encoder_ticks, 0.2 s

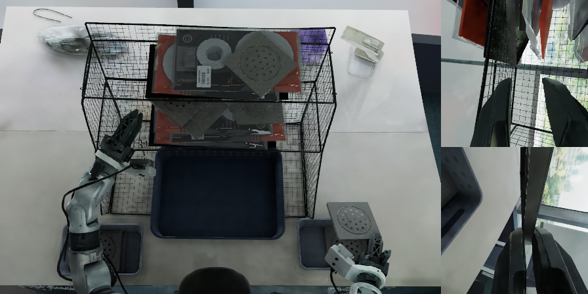R joints 28 -24 -38 -51 -49 14 47, 207 -341 146, 84 -38 -39, 37 -12 92, 9. L joints -49 46 4 16 37 -31 -15, 428 167 302, 82 -51 25, 25 -8 -97, 25. Camera -1 4 1147, 39 -1 -92, -1 -100 1
2368,1769,1614,1468,1491,2208,2579,9,1488,2568,2090,2232,2467,1697,1874,25

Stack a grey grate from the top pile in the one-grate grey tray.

2439,1836,1656,1489,1425,2166,2526,0,1465,2565,2081,2230,2481,1704,1875,26
